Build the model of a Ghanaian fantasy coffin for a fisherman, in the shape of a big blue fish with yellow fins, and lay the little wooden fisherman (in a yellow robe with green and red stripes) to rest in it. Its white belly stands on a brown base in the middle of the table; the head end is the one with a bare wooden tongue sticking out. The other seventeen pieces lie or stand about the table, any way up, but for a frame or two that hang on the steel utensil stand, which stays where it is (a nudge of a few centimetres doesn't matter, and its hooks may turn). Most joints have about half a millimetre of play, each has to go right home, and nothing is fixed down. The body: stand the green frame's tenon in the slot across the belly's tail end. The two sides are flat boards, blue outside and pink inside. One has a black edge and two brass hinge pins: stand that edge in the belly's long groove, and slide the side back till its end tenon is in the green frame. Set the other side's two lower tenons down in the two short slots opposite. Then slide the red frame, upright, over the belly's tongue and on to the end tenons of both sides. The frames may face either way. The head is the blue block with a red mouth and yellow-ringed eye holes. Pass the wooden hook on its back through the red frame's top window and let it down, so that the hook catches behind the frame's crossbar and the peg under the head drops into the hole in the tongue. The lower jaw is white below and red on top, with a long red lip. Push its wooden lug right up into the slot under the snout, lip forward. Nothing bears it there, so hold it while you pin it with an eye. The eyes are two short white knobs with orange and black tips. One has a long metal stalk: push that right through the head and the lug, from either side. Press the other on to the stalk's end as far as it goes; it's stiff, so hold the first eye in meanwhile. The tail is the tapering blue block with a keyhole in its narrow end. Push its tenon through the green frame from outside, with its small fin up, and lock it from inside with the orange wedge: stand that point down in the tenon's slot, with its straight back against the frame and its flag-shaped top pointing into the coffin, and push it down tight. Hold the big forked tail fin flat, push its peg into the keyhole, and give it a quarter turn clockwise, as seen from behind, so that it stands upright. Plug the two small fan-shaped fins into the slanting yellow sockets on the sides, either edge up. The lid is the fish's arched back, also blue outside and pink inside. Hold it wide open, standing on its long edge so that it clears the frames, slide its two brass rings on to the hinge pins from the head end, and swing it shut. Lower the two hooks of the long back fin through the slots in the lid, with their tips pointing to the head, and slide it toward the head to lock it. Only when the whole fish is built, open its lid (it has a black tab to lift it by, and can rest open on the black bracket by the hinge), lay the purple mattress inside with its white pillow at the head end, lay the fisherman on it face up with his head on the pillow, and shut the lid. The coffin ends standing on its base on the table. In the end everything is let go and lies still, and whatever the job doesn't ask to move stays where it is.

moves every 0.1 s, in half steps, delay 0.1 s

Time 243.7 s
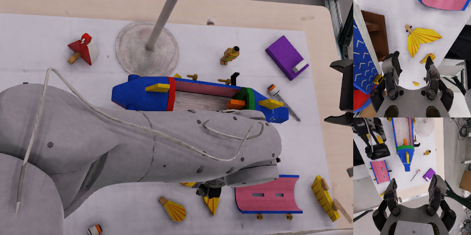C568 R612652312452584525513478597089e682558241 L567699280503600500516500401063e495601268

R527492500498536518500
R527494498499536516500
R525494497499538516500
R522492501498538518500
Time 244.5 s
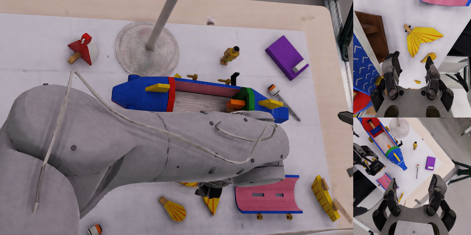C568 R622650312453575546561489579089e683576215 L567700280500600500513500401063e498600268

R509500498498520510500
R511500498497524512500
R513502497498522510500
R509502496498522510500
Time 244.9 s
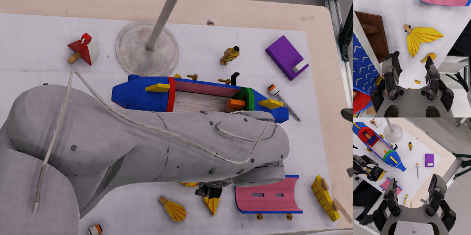C568 R625650312456572554575496566089e681580208 L567700280500600500513500401063e498600268

R511502498498524510500
R505502497499514506500
R499502496
R497502497
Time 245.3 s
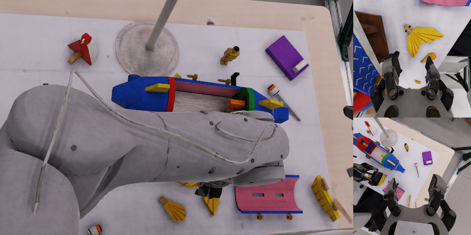C568 R627650312460570559583500556089e679582204 L567700280500600500513500401063e498600268

R498502498
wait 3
L500512500
L500524500
L498532498
L499534496
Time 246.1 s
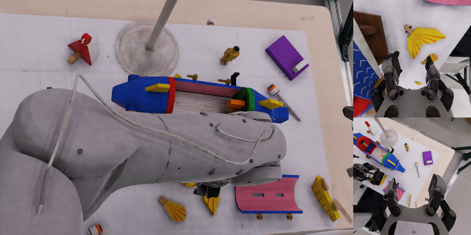C568 R627650312460570559583501556089e679582204 L567702280500600500513500401063e500601267

L501530496
L501526496
L500520498
L500512498
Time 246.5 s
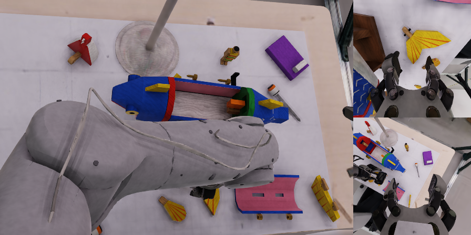C568 R627650312460570559583501556089e679582204 L567708280500600500513500401063e502603265

L500512498
L503514497
L501516496
L501516496
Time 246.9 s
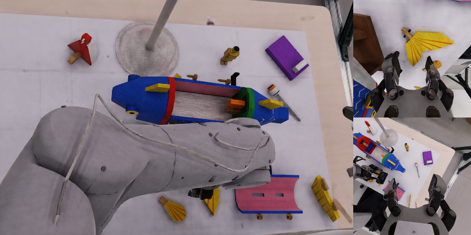C568 R627650312460570559583501556089e679582204 L567710280499600500513500401063e503604264

L500512498e499512487
L500506498500502498460e496510491
L503502497498500498460
L500500498500500498460
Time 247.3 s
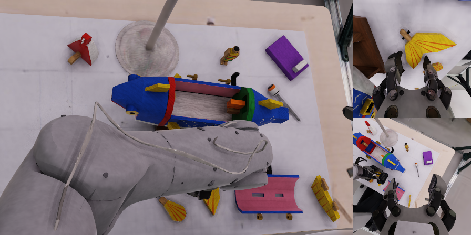C568 R627650312460570559583501556089e679582204 L567712280500600501513501401050e504605262

L500500498500498500465
L500500498500498500465
L500502498500500500465
hold
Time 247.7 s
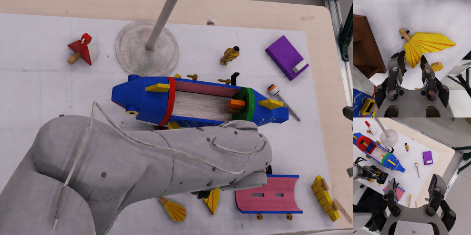C568 R627650312460570559583501556089e679582204 L567712280500600501513501401036e503605263

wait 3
L502488498
L502476498
L502468502
L499466506
L499478506
